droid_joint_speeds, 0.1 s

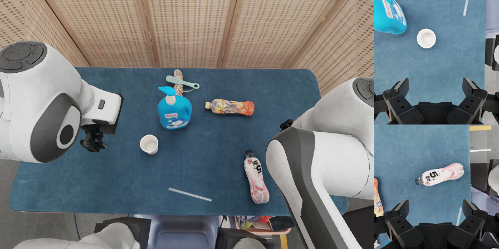R joints -1 -41 0 -154 0 112 45, 322 -254 309, -3 -1 -100, -100 2 3, 85. L joints -1 -41 1 -153 1 113 46, 336 251 328, 3 0 -100, -100 2 -3, 85. Camera 158 2 881, 37 3 -93, 10 -99 1

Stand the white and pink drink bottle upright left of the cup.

[-0.08, -0.04, -0.35, -0.14, -0.01, 0.31, -0.34, 0.00, -0.23, 0.26, -0.04, 0.08, -0.15, -0.05, 0.09, 0.00]
